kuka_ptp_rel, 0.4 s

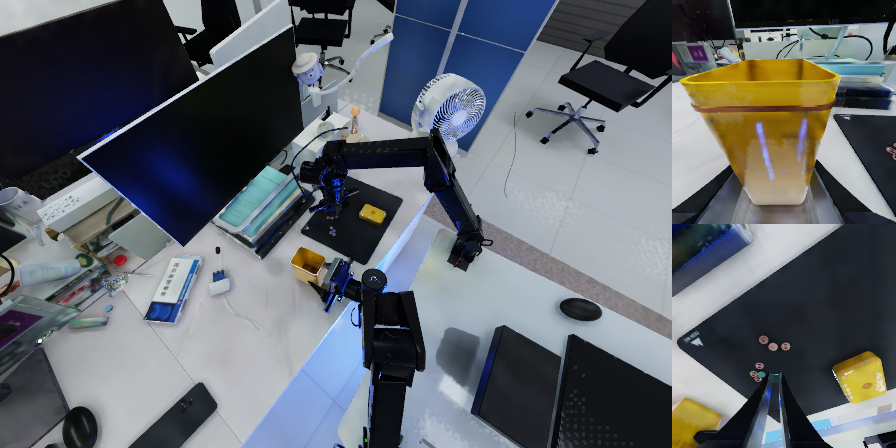R joints 18 127 112 -74 -1 47, 408 -160 49, -4 -1 -100, -47 -88 2, 10. L joints -59 127 44 71 -65 -12, 342 42 38, 98 12 -15, 12 -99 0, 58. Camera 153 222 735, 29 -44 -85, -83 -55 0

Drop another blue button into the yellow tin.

R: PTP_REL {A1 2.93, A2 -2.94, A3 -1.04, A4 1.04, A5 0.47, A6 -2.69}
R: GRIP(0.0)
L: PTP_REL {A1 -0.02, A2 0.33, A3 -0.07, A4 1.00, A5 0.06, A6 0.42}
L: GRIP(17.6)
